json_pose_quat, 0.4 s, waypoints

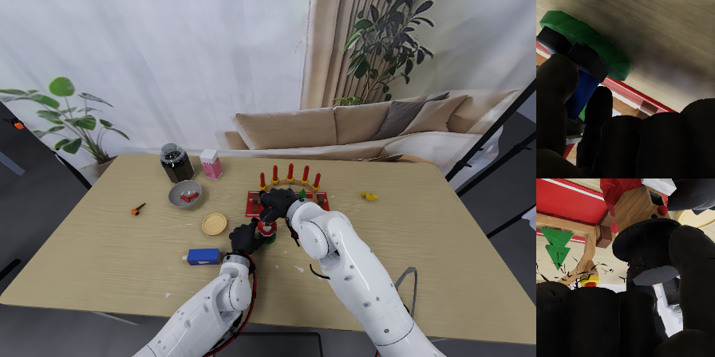R 443 -4 161, -1 70 -71, -100 -2 0, 28, tips 9 -128 204, 18 -157 193, -4 -128 129, 4 -129 100, 23 -132 101. L 446 8 32, 39 -82 -41, 91 43 1, 19, tips -10 146 193, -1 164 183, -21 138 96, -6 135 87, 11 128 81. Camera 90 -17 708, 67 1 -74, 1 -100 -1
{"right": {"position": [0.443, -0.004, 0.161], "rotation": [0.265, -0.660, 0.649, 0.272], "gripper": 0.028, "thumb": [0.009, -0.128, 0.204], "index": [0.018, -0.157, 0.193], "middle": [-0.004, -0.128, 0.129], "ring": [0.004, -0.129, 0.100], "little": [0.023, -0.132, 0.101]}, "left": {"position": [0.446, 0.008, 0.032], "rotation": [0.459, 0.452, 0.709, -0.288], "gripper": 0.019, "thumb": [-0.010, 0.146, 0.193], "index": [-0.001, 0.164, 0.183], "middle": [-0.021, 0.138, 0.096], "ring": [-0.006, 0.135, 0.087], "little": [0.011, 0.128, 0.081]}}

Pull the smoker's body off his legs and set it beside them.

{"right": {"position": [0.443, -0.004, 0.181], "rotation": [0.266, -0.660, 0.648, 0.271], "gripper": 0.000, "index": [0.018, -0.158, 0.193]}, "left": {"position": [0.445, 0.008, 0.030], "rotation": [0.457, 0.452, 0.710, -0.289], "gripper": 0.000, "little": [0.010, 0.128, 0.081]}}
